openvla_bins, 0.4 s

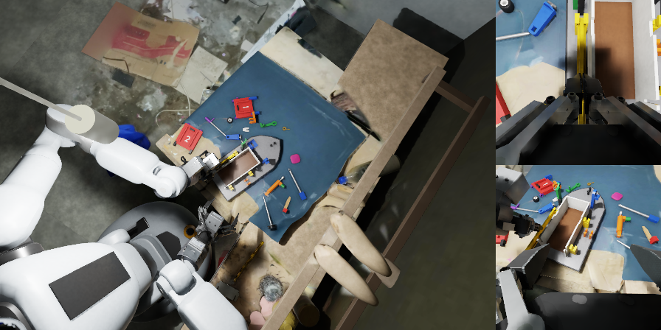R -76 145 904, 41 -56 72, 85 53 -7, 98. L -119 -2 1044, 42 -18 89, 58 81 -11, 5. Camera 1087, 0 -13 -99

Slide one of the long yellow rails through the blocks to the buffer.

128 128 128 128 128 128 255 133 124 128 128 128 128 0
